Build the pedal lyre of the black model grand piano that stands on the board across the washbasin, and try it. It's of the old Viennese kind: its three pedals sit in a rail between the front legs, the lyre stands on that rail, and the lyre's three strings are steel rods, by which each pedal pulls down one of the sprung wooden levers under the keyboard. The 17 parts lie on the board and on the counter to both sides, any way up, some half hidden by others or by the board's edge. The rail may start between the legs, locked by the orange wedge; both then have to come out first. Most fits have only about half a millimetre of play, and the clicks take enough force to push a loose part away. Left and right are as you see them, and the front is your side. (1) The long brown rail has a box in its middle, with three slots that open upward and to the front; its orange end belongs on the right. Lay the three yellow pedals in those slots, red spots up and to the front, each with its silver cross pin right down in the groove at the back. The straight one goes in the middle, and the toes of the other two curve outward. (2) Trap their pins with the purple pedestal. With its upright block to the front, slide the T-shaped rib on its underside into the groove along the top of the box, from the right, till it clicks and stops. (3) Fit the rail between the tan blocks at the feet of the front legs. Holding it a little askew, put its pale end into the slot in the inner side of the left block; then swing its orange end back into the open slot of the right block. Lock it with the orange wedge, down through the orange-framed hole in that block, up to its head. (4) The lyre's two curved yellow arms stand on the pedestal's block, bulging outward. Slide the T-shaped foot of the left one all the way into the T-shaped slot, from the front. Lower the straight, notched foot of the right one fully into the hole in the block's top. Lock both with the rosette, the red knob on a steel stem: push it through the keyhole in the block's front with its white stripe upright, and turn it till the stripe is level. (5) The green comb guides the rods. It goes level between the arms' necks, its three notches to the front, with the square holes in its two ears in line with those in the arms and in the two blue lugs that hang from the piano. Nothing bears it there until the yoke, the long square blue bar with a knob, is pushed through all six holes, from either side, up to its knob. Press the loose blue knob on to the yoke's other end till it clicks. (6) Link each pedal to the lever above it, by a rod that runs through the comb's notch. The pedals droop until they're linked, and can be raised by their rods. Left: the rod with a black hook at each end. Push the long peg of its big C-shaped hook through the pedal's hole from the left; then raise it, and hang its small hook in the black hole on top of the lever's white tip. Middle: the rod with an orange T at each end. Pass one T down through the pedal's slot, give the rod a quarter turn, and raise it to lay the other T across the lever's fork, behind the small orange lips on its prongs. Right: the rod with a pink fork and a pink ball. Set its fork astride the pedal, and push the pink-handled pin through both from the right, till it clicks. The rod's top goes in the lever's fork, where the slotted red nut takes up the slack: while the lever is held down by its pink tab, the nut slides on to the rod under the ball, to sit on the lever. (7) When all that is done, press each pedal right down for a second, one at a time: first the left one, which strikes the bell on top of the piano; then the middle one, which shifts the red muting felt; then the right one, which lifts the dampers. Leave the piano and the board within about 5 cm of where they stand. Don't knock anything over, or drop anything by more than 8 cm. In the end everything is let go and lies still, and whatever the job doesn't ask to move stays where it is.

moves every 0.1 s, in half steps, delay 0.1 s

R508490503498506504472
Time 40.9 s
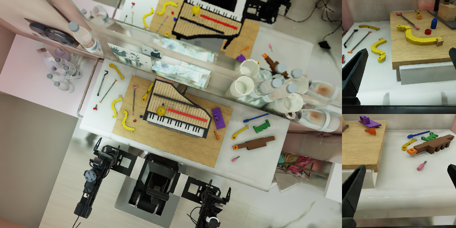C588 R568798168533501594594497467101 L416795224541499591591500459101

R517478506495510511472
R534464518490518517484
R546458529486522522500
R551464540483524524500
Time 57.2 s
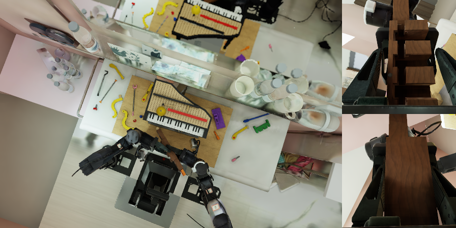C588 R494760220413507549490595469049 L497759215587492451490594468066

L511502495
L507502495498502502471
L502502500498502502471
L500502500498500500485
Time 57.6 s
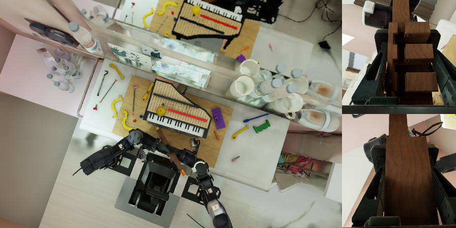C588 R494760220413507549490595469049 L499759214587493451490594467049

L500502500498500500489
L500502500500500500489
L500500500500500502489
hold
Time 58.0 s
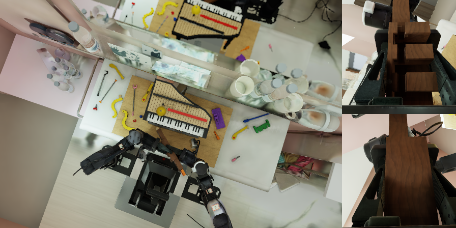C588 R494760220413507549490595469049 L499759214587492451490594467049

hold
hold
hold
R500496498500498500514
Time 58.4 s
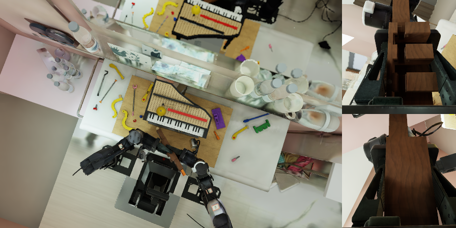C588 R494760220413507549490595469049 L499759214587493451489594468049

R500494498502498500513
R500494500502500502509
hold
R513502494
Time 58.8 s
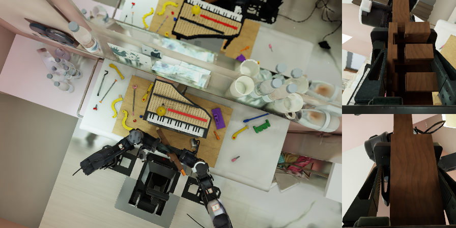C588 R493759220412506548490595470061 L499759214587494451488594467049

R525504489500500498500
R531502488
R523500493
R519502494
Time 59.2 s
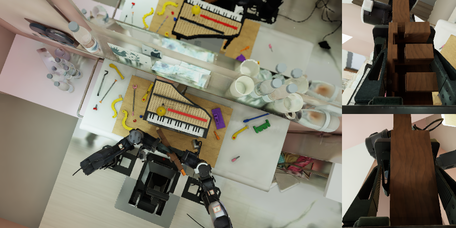C588 R496759218412506547491595470061 L499759214587493451488594467049

R519502494
R519502494
R519500494
R519502492
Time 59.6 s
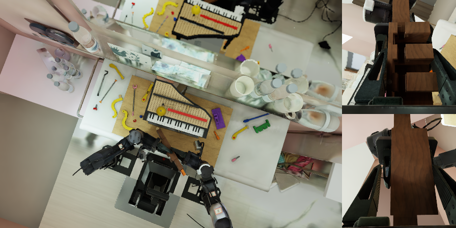C588 R499758217412506547491595470061 L499759214587493451488594467049

R517502494
R512502497
R508502499
R506504499
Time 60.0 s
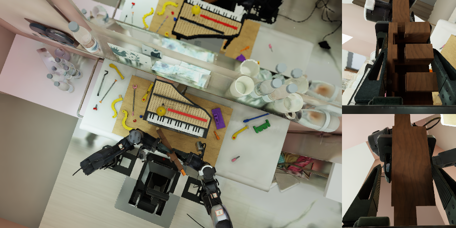C588 R501758216412506547490595470061 L499759214587493451488594467049

R506504499
R504504500
R504504500
R504504500
R504504500
R504504500
R504504502
hold
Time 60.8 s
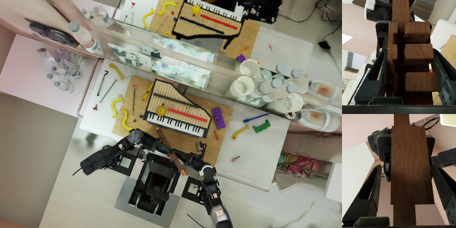C588 R501758216412506548491595470061 L499759214587493451489594467049

hold
hold
hold
R510500513500506496470 L504508500495500505490
R519500528497510494470 L508514499491500509490
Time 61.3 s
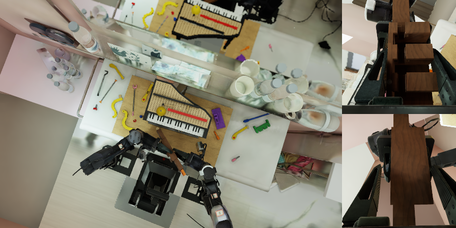C588 R502759216413507548491595470055 L499759214587493451488594467049

R535504542495518491482 L516528496484498518490
R550512552492526485500 L520538496478498523490
R541516542491520489500 L516530496484500518490
R545514537489520489500 L516532496486500518490
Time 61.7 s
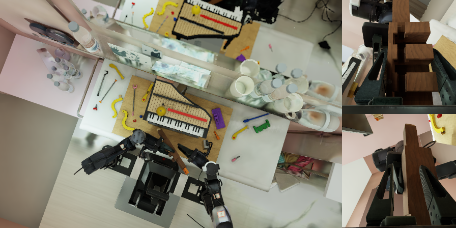C588 R509760223420516558495594467031 L502765214588498453479588457049

R555520542486524484500 L519538494482498522490
R546514535490520487500 L515530494486500518490
R550514528490520487500 L514530496484498520490
R562520527486522484500 L514534502480496522490
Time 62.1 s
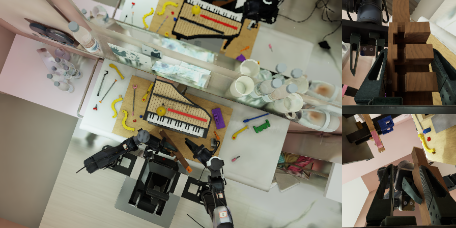C588 R518764229431527567499592461031 L504772214589505454468579447049

R551514522488518487500 L510526499486498518490
R554514518488518487500 L509522511486494518490
R564518515484520484500 L509522521482488522490
R554512514488516487500 L506516519488490516490
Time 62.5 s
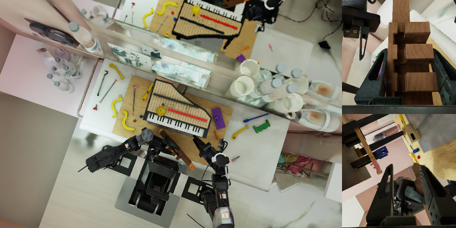C588 R531768232445543572504587451031 L507778215590514458460565436049

R555512508488516487500 L504516520486492516490
R566520500482520482500 L505520526482488520490
R552514500486516486500 L503516522488490516490
R553514502488514485500 L500518520486490518490
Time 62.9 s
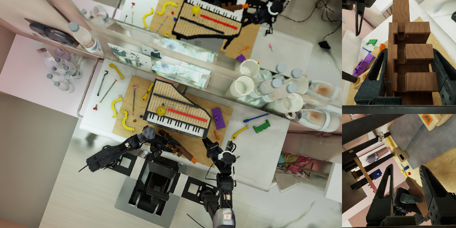C588 R540770232457553573507583444031 L507781219590519461457555428049

R564524501484514480500 L501522524480488522490
R551518504486512486500 L502514520488490516490
R546526517488508485500 L500514518489490513490
R551540526487506477500 L498520518484488518490
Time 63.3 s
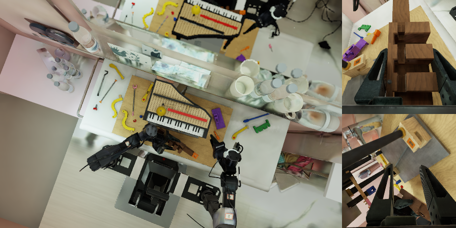C588 R551774232470564571513576436031 L507785222590527466457541419049

R550542528486508480500 L498518518486490518490
R547546527486506480500 L496518519486490518490
R553548526485504478500 L494518521484488518490
R547544523486502482500 L494516519486488516490
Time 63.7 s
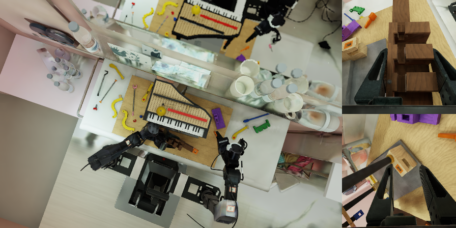C588 R560780236483573567522569431031 L506789225588535469459528413049

R551548522484502480500 L494516517486488518490
R557552520481502476500 L492520517484488520490
R548546517484502482500 L492516515486490516490
R548548515482500484500 L490518517486488516490
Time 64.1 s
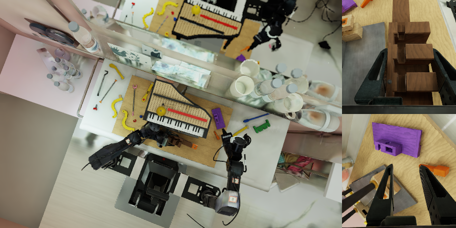C588 R570788239496580559531557424031 L505793228586543472463514408049

R556550512479500478500 L488522518484486520490
R548544511482502484500 L489516513488490516490
R547548507480500484500 L495520509493494509490
R557552503477496478500 L497526508495494507490
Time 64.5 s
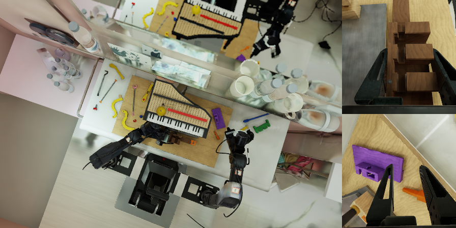C588 R579795240507587550539543419031 L503797230583550474469502405049

R545544505480498484500 L497524506496496504490
R544546501478498486500 L496522504
R550548498476496483500 L498518502
R544542499480498488500 L498514502
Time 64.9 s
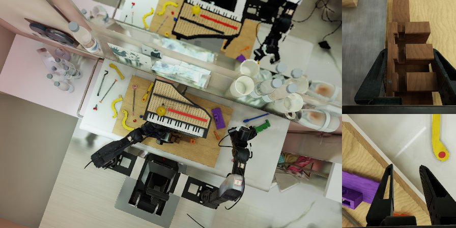C588 R590803240519591536547524415031 L502802231582552475471499404049

R536540498483498490500 L498508502
R534534496483498490500
R530530497485498492500
R526526499487498493500
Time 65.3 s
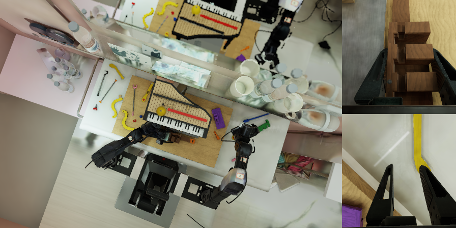C588 R597809239524593527550511414031 L502803231582552475471499404049

R520522498489498495500
R512516499494498497500
R510512499496500496500
R512510499496500496500
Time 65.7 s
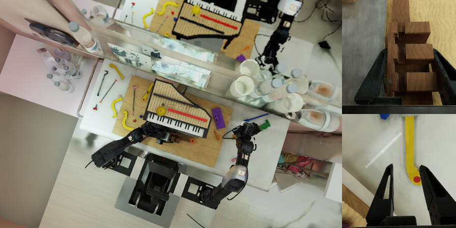C588 R599811238527594523552506415031 L502803231582552475472499404049

R514512498494498497500
R514516498492498497500
R514514498494498497500
R508510499
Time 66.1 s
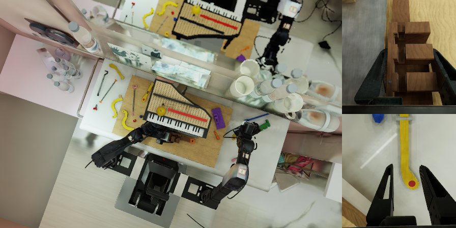C588 R602813237528594519553502415031 L502803231582552475472499404049

R504506500
R502504502
R502502502
R502502502
hold
hold
R502502504
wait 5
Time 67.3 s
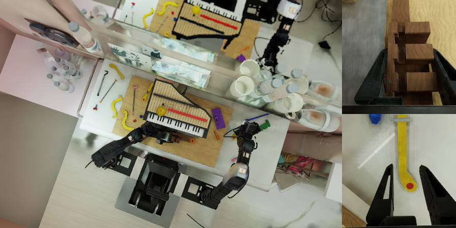C588 R602814237529594518553500415031 L502803231582552475472499404049

L500504498
L500508498
L500512498
L500512498
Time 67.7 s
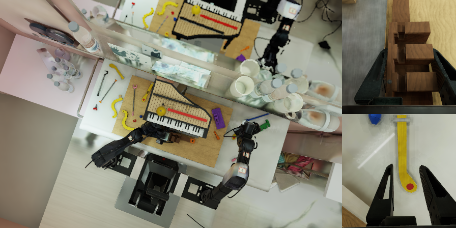C588 R602814237529594518553500415031 L502803231582551475472500404049

L500508498
L500504498
hold
hold
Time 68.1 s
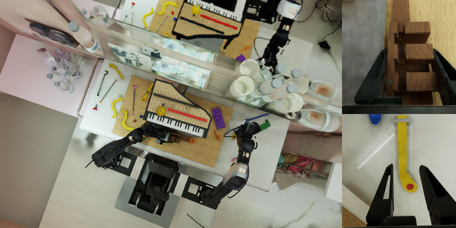C588 R602814237529594518553500415031 L502804231583551475472500404049

L500502500500500500514
L500500500500500500511
L500500500500500500507
hold
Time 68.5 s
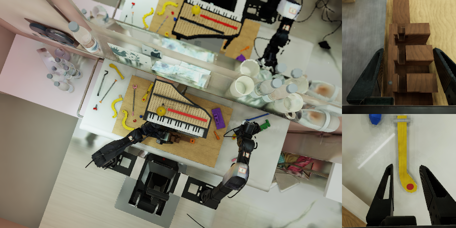C588 R602814237529594518553500415031 L502804231583550476471500404059

L494500501
L488498501
L476492505
L468484506
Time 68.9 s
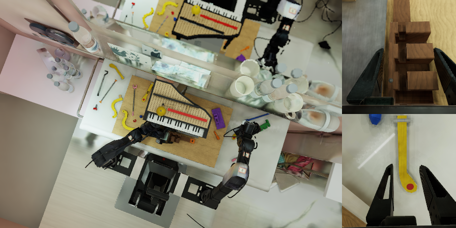C588 R602814237529594518553500415031 L501804231583550475471500404059

L467480508
L467480508
L479488507
L490494503
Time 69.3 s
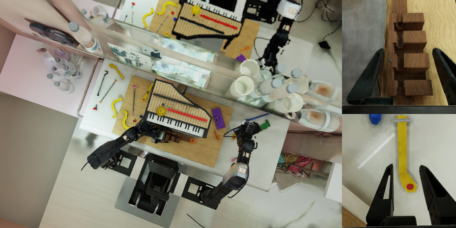C588 R602814237529594518553500415031 L495801233583551475471500404059

hold
hold
hold
R502514504
R505530509
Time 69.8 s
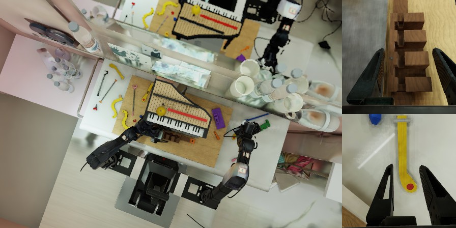C588 R603814238529594520553501415031 L495800233583551475472500404059

R505538505
R504538502
R506530501
R506520499
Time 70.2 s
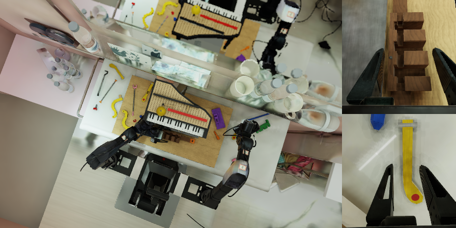C588 R604820240529594519553501415031 L495800233583551475472500404059

R504516500
R504516500
R504518500
R504516498
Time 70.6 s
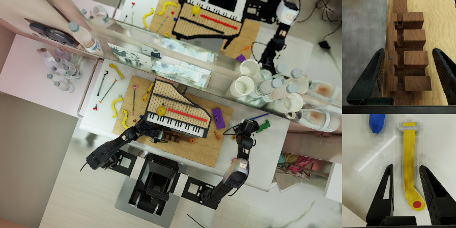C588 R604822240529594520553501415031 L495800233583551475472500404059

R504516498
R504514500
R502510498498500500474
R502506498498500500474
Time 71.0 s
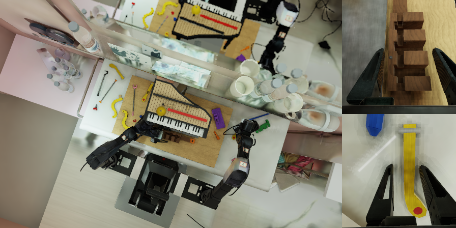C588 R605825241529594519553501415018 L495800233583551475472500404059

R500504496498500500487
R500504496498500500494
R500504498498500500494
R500504498498500500494
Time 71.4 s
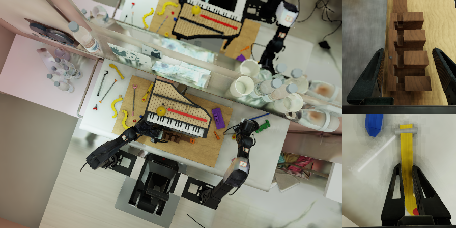C588 R605825240529594519553501415013 L495800233583551475472500404059

R500504496
R500506496
R500504496
R500504498
R500504498
R500504496
R500504496
R500504498
R500504496
R500504496
R500504498
R500504498
R500504496
R500506496
R500504496
R500504496
R500504498
R500504498
R500504496
R500506496
R500504496
R500504498
R500504498
R500504496
R500506496
R500492498 L483490506504494500500
R498478498 L465482512508488497500
R491462495498498498490 L448472518508480499500
R483448490500498496490 L439472525506474501500
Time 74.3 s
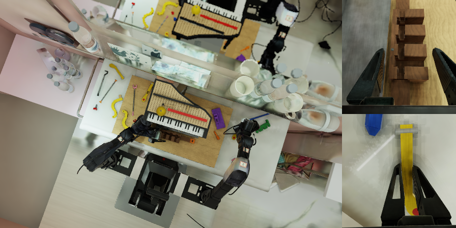C588 R605823240529594517553499415013 L490798234584551482477503403059

R481454490 L448474522504478500500
R467450480497496492490 L456478521500476502500
R456452465494496487490 L457482527496474504500
R445452460492494487490 L457480527498474502500
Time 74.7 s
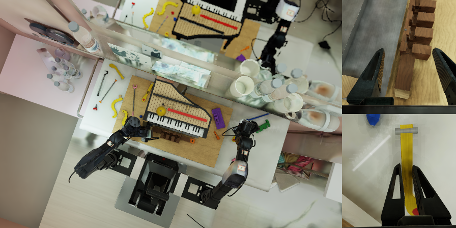C588 R601814236535593515554493416013 L479792240585553499496505400059

R446450454492492487490 L457480527498474502500
R450448451494492485490 L456480521498474502500
R450448448496492484490 L454482523496472504500
R453448445496490484490 L452482520498474502500
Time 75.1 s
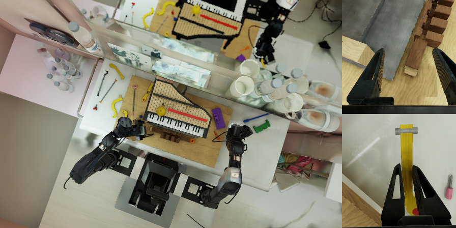C588 R593808228543590511556483419013 L471789244583554512512504401059

R457448441496490482490 L452482518498474502500
R459448440498492482490 L452482518498474502500
R463450438498490482490 L451484514498474500500
R466450435498488482490 L451484512498472500500
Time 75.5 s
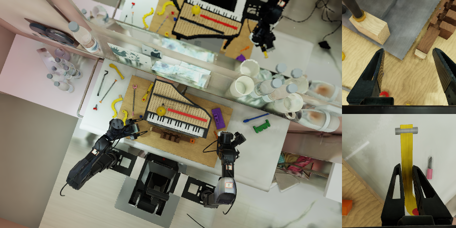C588 R586800218554584510557472423013 L462786247578556526530503405059

R470452433498488482490 L451484510498472500500
R474452433500488480490 L450486506496474500500
R478454430502488480490 L450486506498474500500
R482456430502488482490 L450486506498472500500
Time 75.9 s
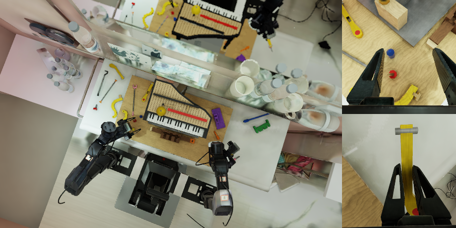C588 R581791205566574512558461428013 L451783249571558541549501413059

R480454432504484481490 L442484501498466500500
R478454434506480479490 L431484498498462500500
R461472476507480493490 L433482494500464498500
R444492519505482509490 L439484493500468498500
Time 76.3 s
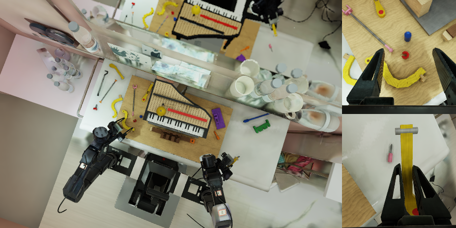C588 R577784195572566520559455433013 L440781249560559554567500426059

R450502534503486512490 L455488493500476498500
R448510538501488512490 L459490493500476498500
R442512541500488514490 L456492489500474498500
R437512546500488514490 L454490487502474498500
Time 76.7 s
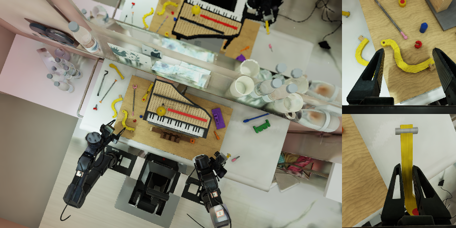C588 R566784202563572530570464438013 L429779247548559565581499441059

R459510529499492508490 L473494491500484498500
R457514525497492508490 L483498494500488498500
R445514531499490512490 L483498494500488500500
R434514538500486514490 L479496492500488500500
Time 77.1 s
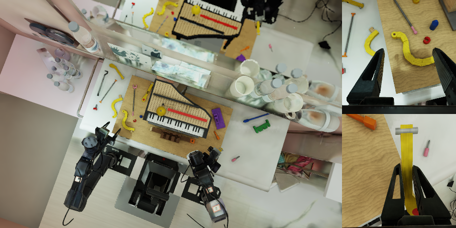C588 R558786208557576533575469442013 L425778246542558570586499449059

R456512523499492508490 L487498493500494498500
R454512521499492508490 L496498498
R440514523497490512490
R427516529498488514490
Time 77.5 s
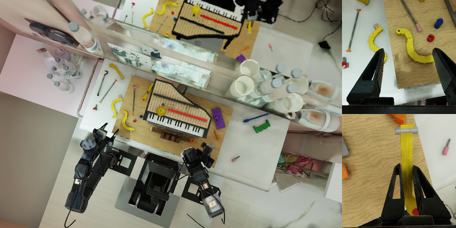C588 R548788213548580537581476446013 L423778245539558571588499452059

R426520525497486512490
R426522521495486513490
R424522521495488513490
R451514514499492506490
